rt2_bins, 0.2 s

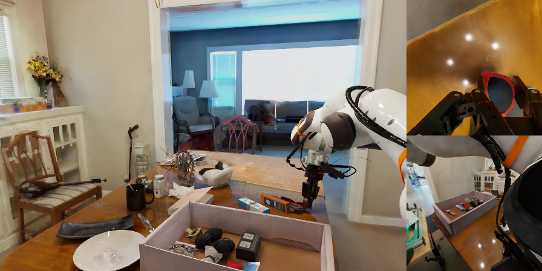R 326 -606 28, 10 37 -93, 24 89 38, 38. Camera 197 548 539, 47 -86 -19, -88 -48 -1

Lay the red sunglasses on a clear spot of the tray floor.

0 127 127 141 128 128 128 254
